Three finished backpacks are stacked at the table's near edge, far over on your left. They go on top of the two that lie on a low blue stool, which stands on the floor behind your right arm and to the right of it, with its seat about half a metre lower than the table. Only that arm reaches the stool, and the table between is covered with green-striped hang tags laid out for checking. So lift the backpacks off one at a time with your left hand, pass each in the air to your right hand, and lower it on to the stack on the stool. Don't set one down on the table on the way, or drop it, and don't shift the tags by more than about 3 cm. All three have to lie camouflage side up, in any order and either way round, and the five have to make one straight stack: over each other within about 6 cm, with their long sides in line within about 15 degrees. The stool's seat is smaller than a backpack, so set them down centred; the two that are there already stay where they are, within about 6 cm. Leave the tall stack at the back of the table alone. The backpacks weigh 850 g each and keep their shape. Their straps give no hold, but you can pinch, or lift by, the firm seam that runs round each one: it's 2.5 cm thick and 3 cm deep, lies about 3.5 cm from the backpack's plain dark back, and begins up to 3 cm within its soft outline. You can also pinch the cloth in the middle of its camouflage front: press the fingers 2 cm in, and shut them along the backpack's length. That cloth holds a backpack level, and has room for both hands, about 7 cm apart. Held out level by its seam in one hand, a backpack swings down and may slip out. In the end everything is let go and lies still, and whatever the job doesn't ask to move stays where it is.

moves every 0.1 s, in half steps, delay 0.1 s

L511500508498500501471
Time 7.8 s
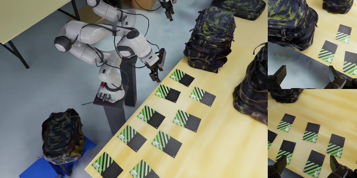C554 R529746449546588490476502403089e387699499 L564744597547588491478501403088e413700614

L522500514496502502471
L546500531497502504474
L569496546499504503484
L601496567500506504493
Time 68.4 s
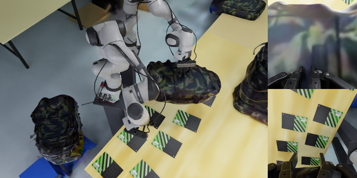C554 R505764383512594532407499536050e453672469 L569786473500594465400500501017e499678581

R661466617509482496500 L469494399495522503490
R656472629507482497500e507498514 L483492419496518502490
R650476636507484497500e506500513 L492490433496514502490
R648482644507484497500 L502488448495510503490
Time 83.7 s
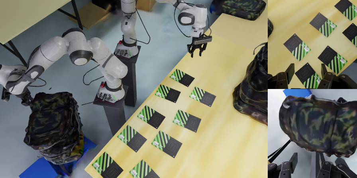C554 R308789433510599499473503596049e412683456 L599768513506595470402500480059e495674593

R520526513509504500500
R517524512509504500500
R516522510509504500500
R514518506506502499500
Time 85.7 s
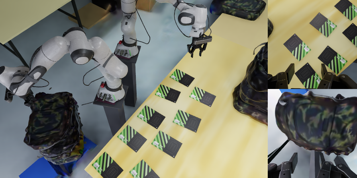C554 R311792435510599502475500597049e414682457 L599768513506595470402500480059e495674593

hold
hold
hold
hold
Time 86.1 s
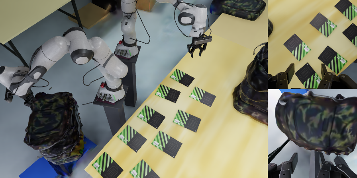C554 R311792435510599502475500597049e414682457 L599768513506595470402500480059e495674593

done
